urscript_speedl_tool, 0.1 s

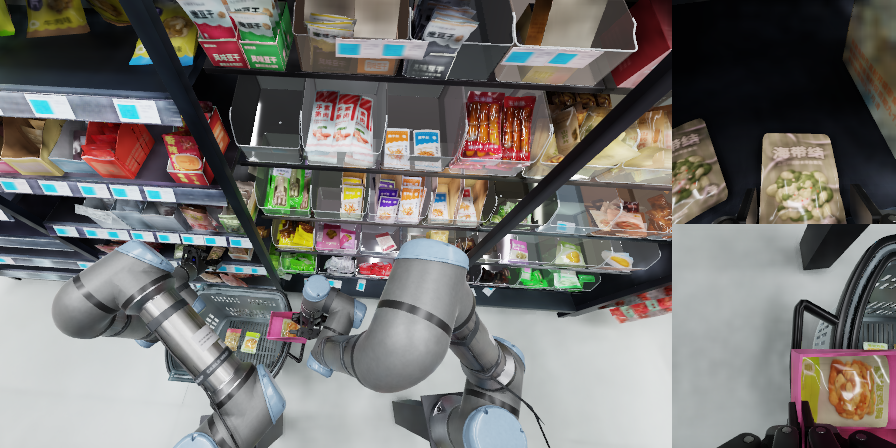R -86 1072 202, -14 98 -16, -99 -13 6, 5. L -532 1149 513, 18 72 67, 97 -1 -25, 66. Camera 1622, 1 86 52, 100 -1 0

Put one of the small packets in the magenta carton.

speedl(in_tool([0.000, 0.000, 0.000, 0.00, 0.00, 0.00]), a=5) # right
rq_move(255) # right
speedl(in_tool([-0.001, -0.001, -0.005, 0.00, 0.00, 0.00]), a=5) # left
rq_move(169) # left
